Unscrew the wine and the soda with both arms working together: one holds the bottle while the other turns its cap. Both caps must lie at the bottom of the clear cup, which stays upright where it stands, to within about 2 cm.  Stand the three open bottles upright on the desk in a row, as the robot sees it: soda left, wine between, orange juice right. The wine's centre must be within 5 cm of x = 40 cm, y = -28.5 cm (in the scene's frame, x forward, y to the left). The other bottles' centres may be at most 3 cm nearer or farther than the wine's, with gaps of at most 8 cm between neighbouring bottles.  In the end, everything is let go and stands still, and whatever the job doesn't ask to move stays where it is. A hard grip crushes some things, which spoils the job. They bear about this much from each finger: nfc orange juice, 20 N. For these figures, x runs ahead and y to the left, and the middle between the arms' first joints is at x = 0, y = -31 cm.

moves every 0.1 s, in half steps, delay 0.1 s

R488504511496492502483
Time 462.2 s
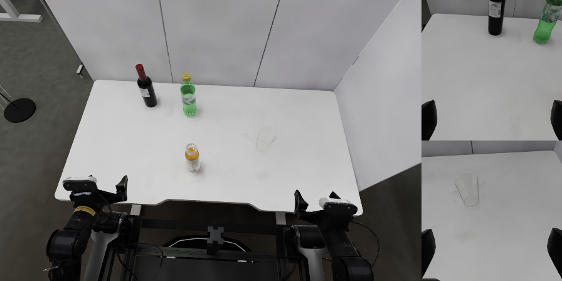C563 R584675296498547588600508498099 L431678307502553585600495501099

R477510521492484502483
R448522543486466505490
R425532560482452507500
R395544571484442505500
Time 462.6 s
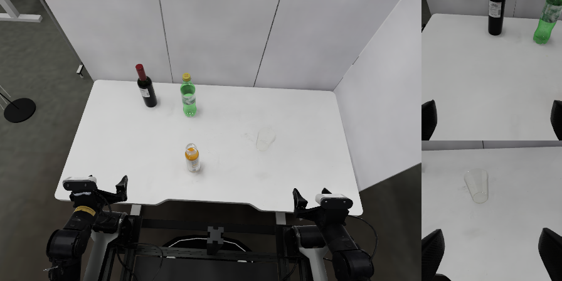C563 R578678301484552584599510512083 L431678307502553585600495501099

R379548574490438504500
R369548570498440502500
R363546565504442500500
R363544559510452498500
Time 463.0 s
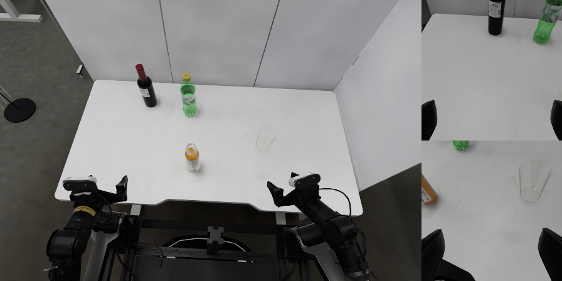C563 R558686312455556569588513546083 L431678307502553585600495501099

R364542555514458499500
R364540549518464501500
R364540545520466501500
R362542543522470503500
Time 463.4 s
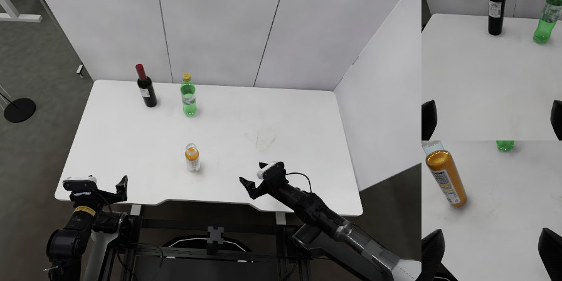C563 R537694320441553561576509565083 L431678307502553585600495501099

R362544541524472505500
R366538543525476511500
R368534540527478515500
R389524529523482515500
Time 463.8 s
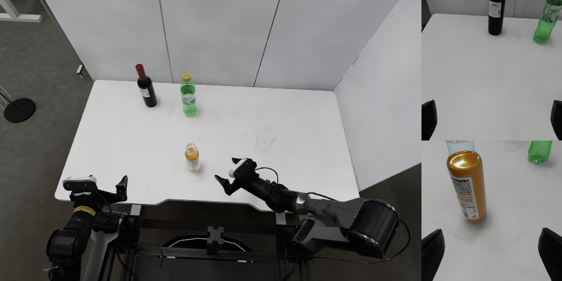C563 R516704327432546557566503575083 L431678307502553585600495501099

R413518522519486513500
R449510512512492509500
R472504505508494506500
R486500501504496502500
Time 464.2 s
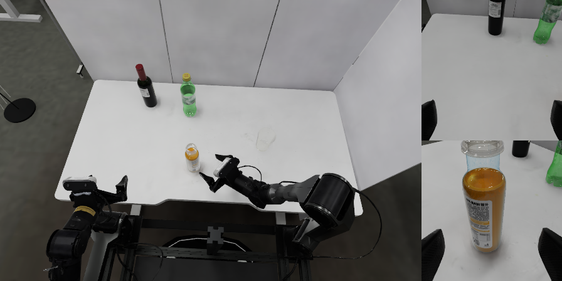C563 R506706330427538557562501578083 L431678307502553585600495501099

R490500498
R492502500
R492502498
R494502500
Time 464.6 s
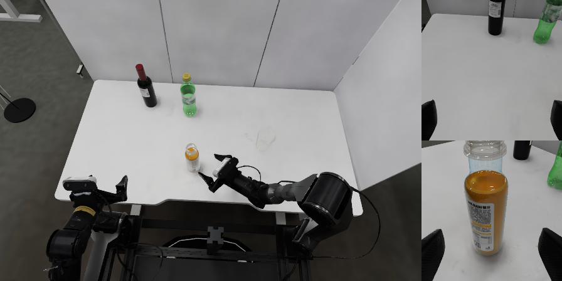C563 R506706330427538557562501579083 L431678307502553585600495501099

R496500500
hold
hold
hold
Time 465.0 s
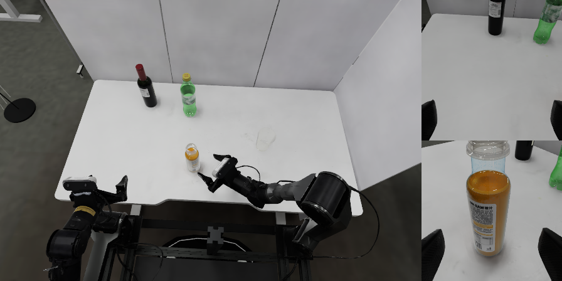C563 R505706330427538556561500579083 L431678307502553585600495501099

hold
R483508511
R467516520
R442526537
R428534550
R432532549
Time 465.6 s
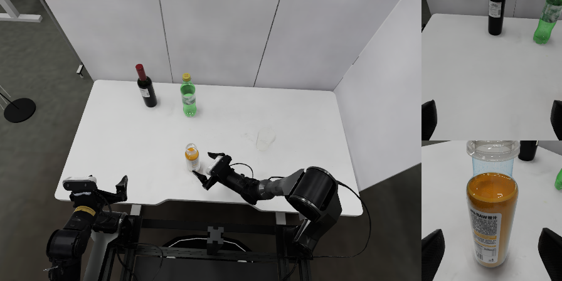C563 R497710335426538556560500580083 L431678307502553585600495501099

R444528543
R465520528500502500495
R481516517498502498495
R494510508498502498493
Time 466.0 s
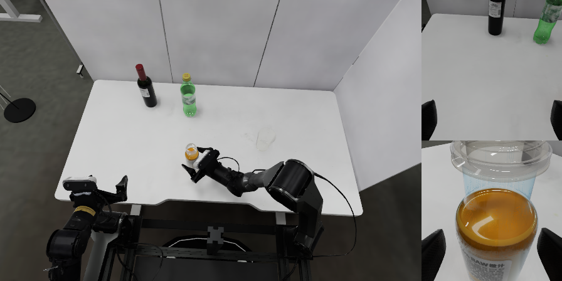C563 R489713340426536556560499580080 L431678307502553585600495501099

R500506504498502498493
R504506502496502498493
R504506502496502498493
R504506502496502498493
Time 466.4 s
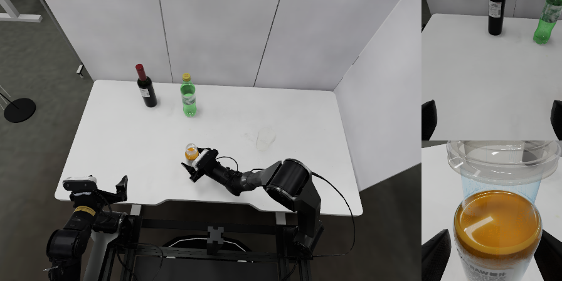C563 R488714341425536556560499580069 L431678307502553585600495501099

R504506502496502498493
R504506502496502498493
R502504500498502498493
R502502500498502500493
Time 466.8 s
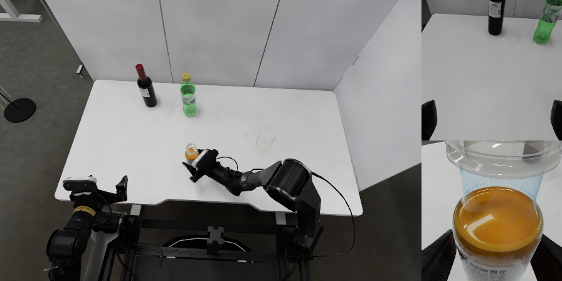C563 R488715341426537556560499580061 L431678307502553585600495501099

R500500502500502500493
R500498502500500500493
R500498500500500500494
hold
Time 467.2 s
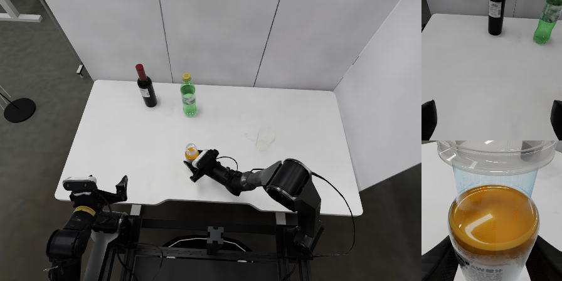C563 R489715341427538557561500579053 L431678307502553585600495501099

hold
hold
R500480500500500500507
R502462500
R502438498
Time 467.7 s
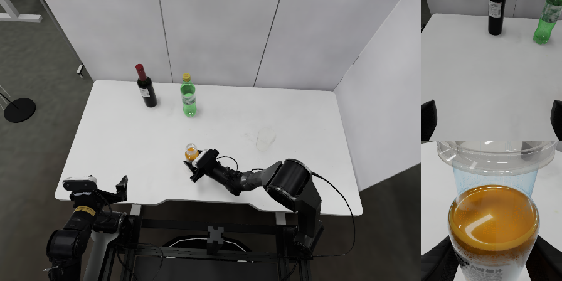C563 R489715340427540556561500579053 L431678307502553585600495501099

R498414502
R494414504506500508500
R490422506508500510500
R490442508511500512500
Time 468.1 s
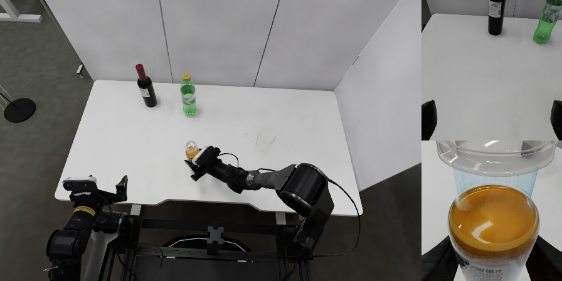C563 R490709340429544554561500579053 L431678307502553585600495501099

R490454508511500512500
R490458508511500512500
R490458508511500512500
R490458508511500512500
R490458508509500512500
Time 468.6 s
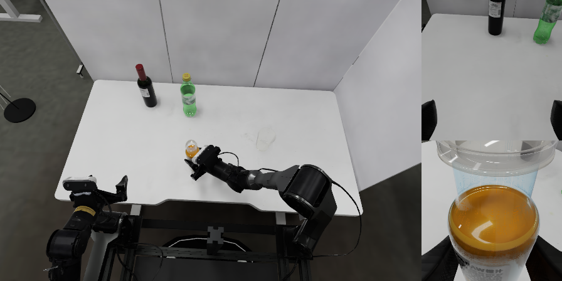C563 R490707340428544554561500579053 L431678307502553585600495501099

R490462508508500510500
R492470506506500508500
R494482504504500506500
R498494502
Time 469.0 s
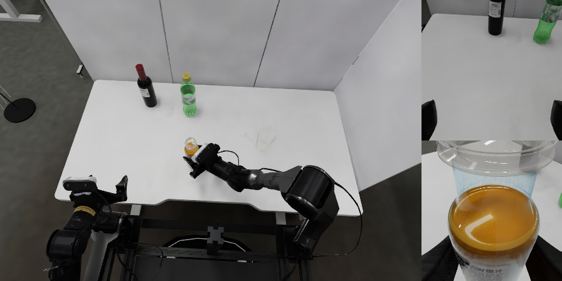C563 R489703341427539556561500579053 L431678307502553585600495501099

hold
hold
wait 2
R508504506500506498500
R519504513500512498500
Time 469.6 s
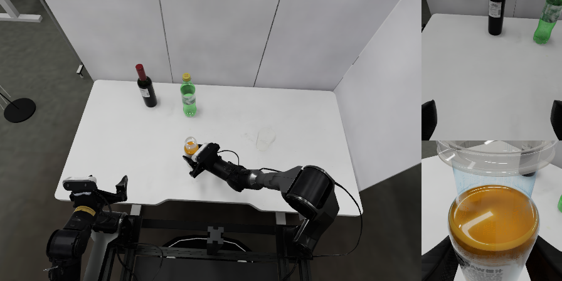C563 R489702341427538556561500579053 L431678307502553585600495501099

R540506532498524498500
R556508545498534500500
R577510560498546500500
R594512574498556500500
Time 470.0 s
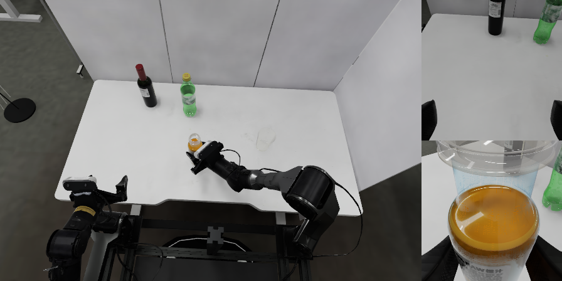C563 R495702346436538567572501569053 L431678307502553585600495501099

R608514583498564498500
R612516583498568498500
R612518581498568496500
R610518581498568498500
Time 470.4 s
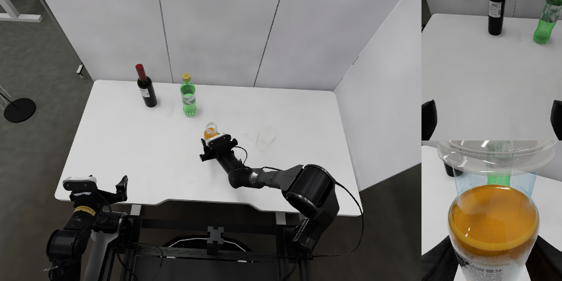C563 R509703358459537583590502544053 L431678307502553585600495501099

R606516577498566498500
R604514571498566498500
R589522558496556496500
R574530546496546496500
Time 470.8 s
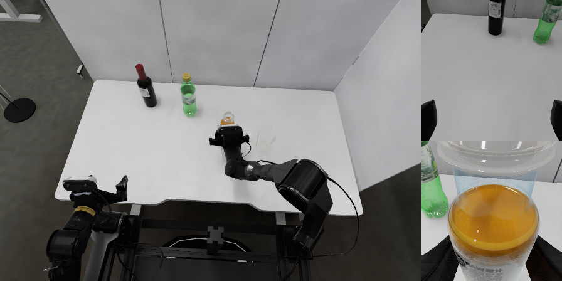C563 R526703371496537593600503504053 L431678307502553585600495501099

R549548528496528496500
R529560515496516496500
R512558505496506496500
R504550504
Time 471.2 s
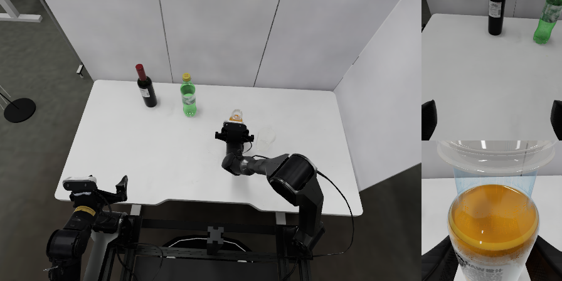C563 R532710374509538592600501490053 L431678307502553585600495501099

R500534502
R500526502
R502516502500498498520
R502512502500498498520
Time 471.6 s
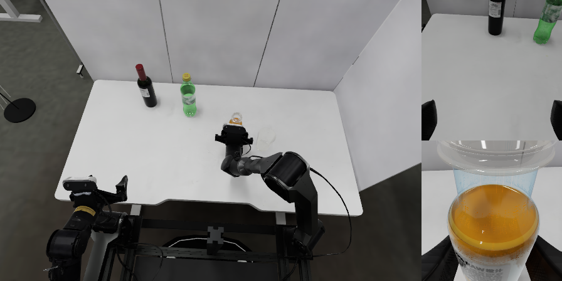C563 R532713375509538592599501490056 L431678307502553585600495501099

R502516500498498498512
R502526496492498498500
R502530494492498498500
R502530494490498498500
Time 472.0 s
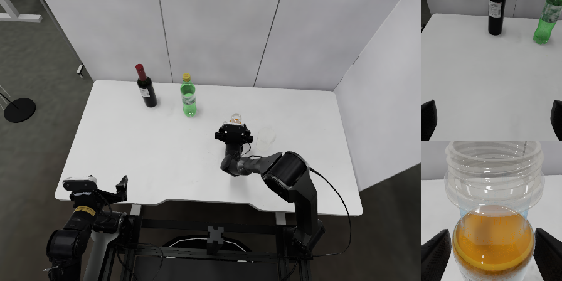C563 R532711376509534594599502489071 L431678307502553585600495501099

R502530494490498498500
R502528494492498498500
R502522494494498498500
R502514494
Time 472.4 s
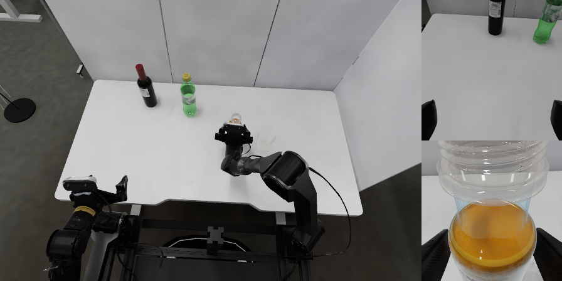C563 R532713375509537593599501490071 L431678307502553585600495501099

R502508496
hold
hold
hold
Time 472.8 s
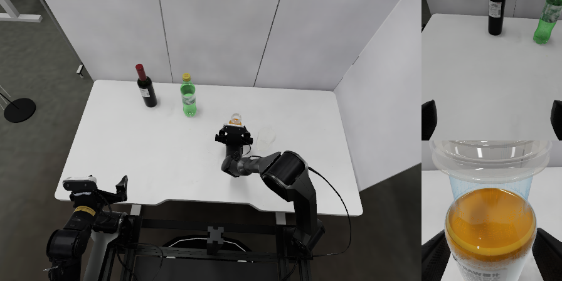C563 R532714375509538592600501490071 L431678307502553585600495501099

hold
R499492480 L501504522498500500490
R496484462 L504508542496500502490
R493468432498500506500 L506518582494500504494
R488448410501500514500 L507524612494500504500
R490438426498498540495 L509528636
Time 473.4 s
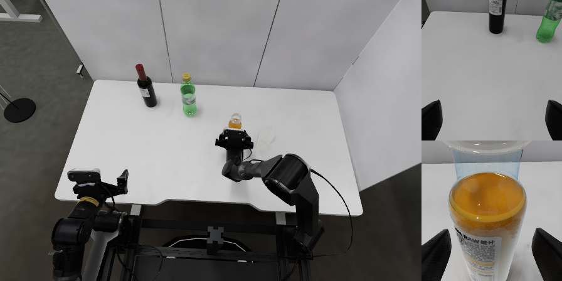C563 R531712366507540591600502492071 L431681317500557582600498501090

R493438448495498564495 L509528648502502502500
R491436470484498591493 L510528656508502500500
R485434479475494607493 L508528658512502499500
R483428479463494610493 L506530660516502499500
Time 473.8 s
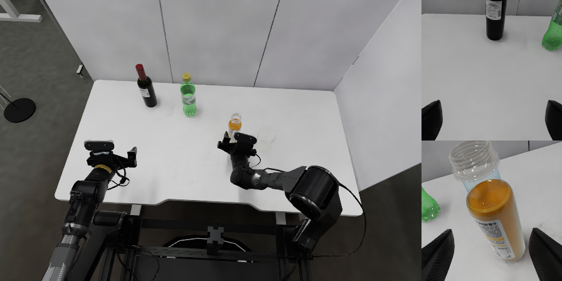C563 R531702359488545589590543490063 L433687341501558582600498500090

R483424475457492606493 L506530660518502497500
R482420469452490586493 L506526664524502499500
R484416463447490571493 L506524666528502499500
R474420463458486548495 L504528666532500500500
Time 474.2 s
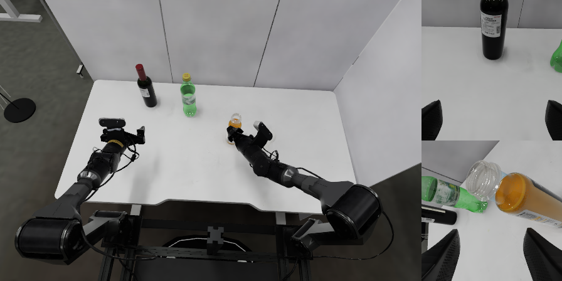C563 R529693356463552577560577477054 L434694364503554584600498498090

R479430471471490527500 L501514612524498499500
R493450482483500511500 L499500558516498499500
R501438480474504505500 L499508572518500501500
R501418472470512501500 L501522608526500501500
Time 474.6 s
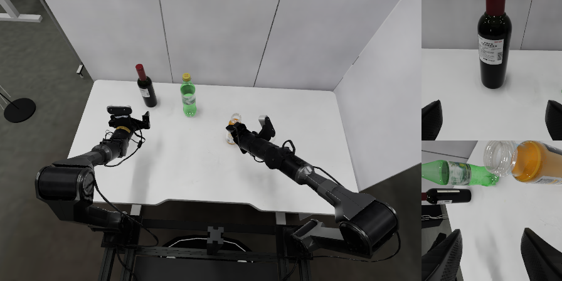C563 R527684351451559564548579463051 L435699382503545590600498498090

R498402464466518500500 L505532636532500502500
R498416466472522499500 L504524616532500502500
R498434468478520497500 L502516590528500503500
R499460480488514501500 L503504552518500501500
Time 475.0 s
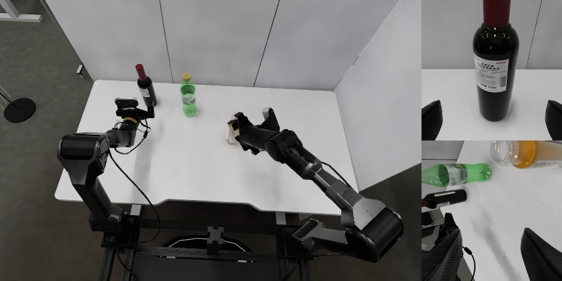C563 R527672347457569558544572446051 L435705399503533594600499497090

R497474488496506500500 L501496526512500499500
R496482494 L500492510506500500500
R494482494 L500492506
R492482496 L500492506
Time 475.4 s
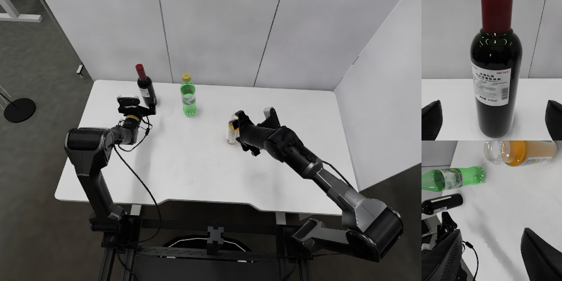C563 R528670346461573557542569440051 L435706403503529596600500497090

R492482496 L500492504
R494484498 L500494504
R498490498 L500496502
R500494498
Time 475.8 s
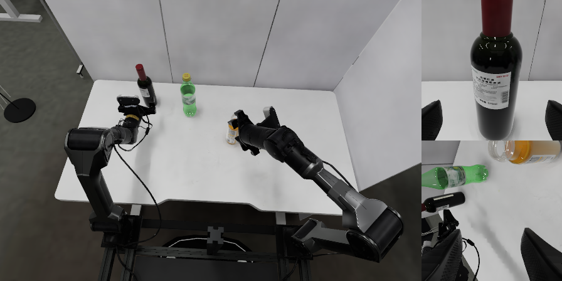C563 R527669345460572557542570441051 L435705404503528596600500497090

hold
hold
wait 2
L503506518
L506512538
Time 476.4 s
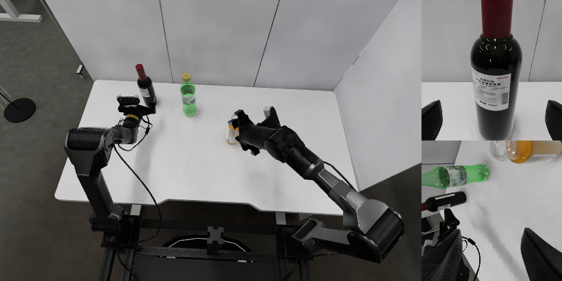C563 R527668345460571557541570442051 L435705404503527596600500497090

L507520568
L508528586
L508530580
L505528566
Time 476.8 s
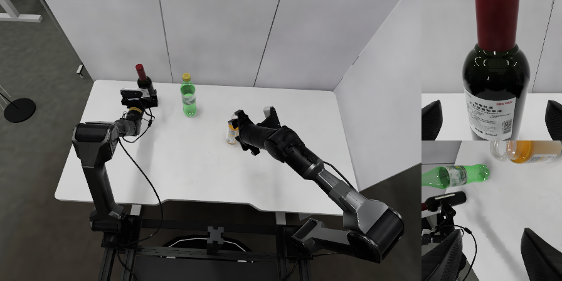C563 R527668345460571557542570442051 L436708418503525597600499497090

L504522542
L503516524
L502510510496500500460
L502508504496500500460
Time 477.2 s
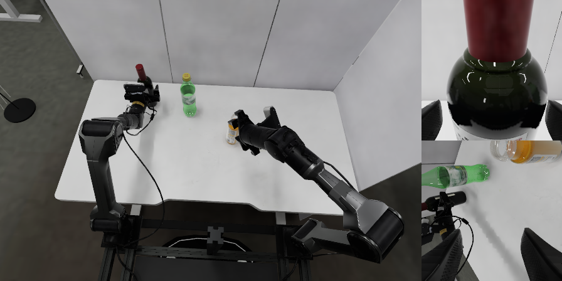C563 R527668345460571557542570442051 L436710424503526597600499497076

L502506500496500500469
L500506498496500500485
L500508498496500500485
L500508498496500500485
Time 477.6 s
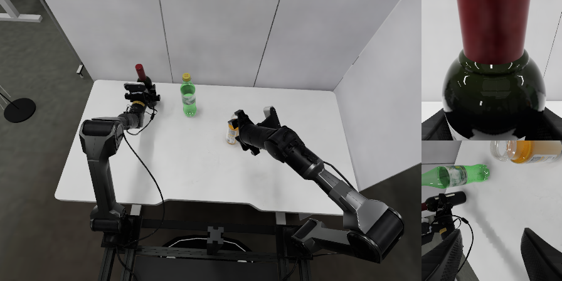C563 R527668345460571557542570442051 L436710424503526597600500497060

L500488498
L500470498
L500446496
L500422496
L500418500506498500490
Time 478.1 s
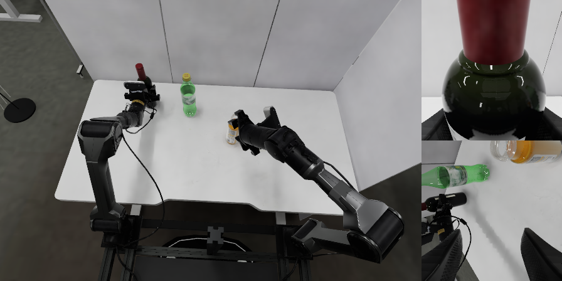C563 R527668345460571557542570442051 L436710422503534594600500497061

L500414504514498499490
L500414510520500499490
L501416514522500499490
L503416514524500499490
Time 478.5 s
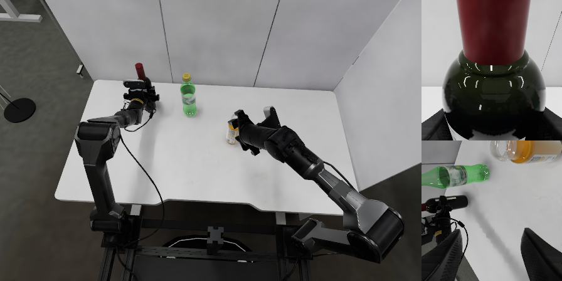C563 R527668345460571557542570442051 L436710421502539592600499498061

L503416516526502501490
L503414516526502501490
L501414516526500499490
L501420516524500499490
L501430514522500499490
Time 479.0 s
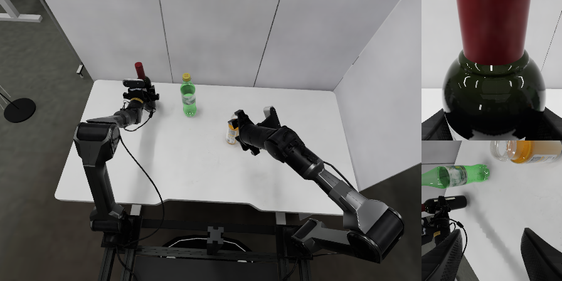C563 R527668345460571557542570442051 L436706421502536593600499498061

L501450512516500501490
L500472508510500500490
L500490504
hold
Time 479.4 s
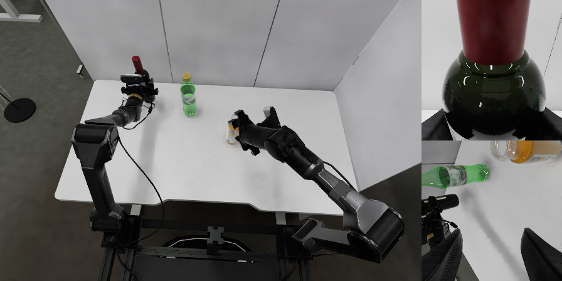C563 R527668345460571557542570442051 L436699423502528596600499498061

L500506500
L500506500
L500504500
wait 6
R488500507494500498500 L512504491500504502490
R479498515490500494500 L523504483502508504490
R461498526481498489500 L546506462506516510490
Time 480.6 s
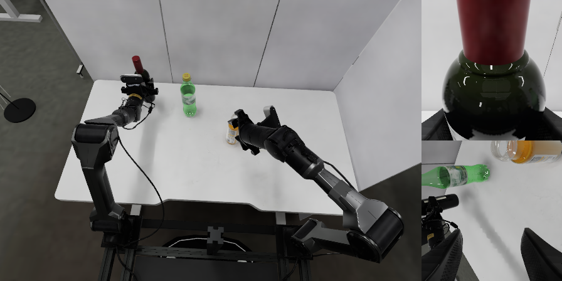C563 R526667346460572557542569441051 L437700422503528596600500497061

R448502533475498483500 L567506443511524512490
R440504535471498481500 L592502419515534517490
R442506533471498481500 L610498407519542521490
R453508524477498487500 L617498396519548527490
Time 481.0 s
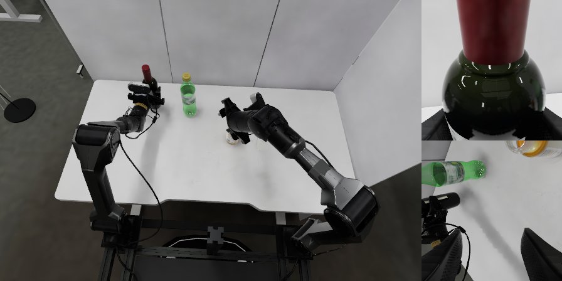C563 R517665353467582547548557434051 L450702411516524596598507482061

R465510518481498489500 L619500392519550529490
R478510509488498495500 L619504390518550531490
R488510503492500496500 L619508388518550533490
R494510498 L621510394516550535490
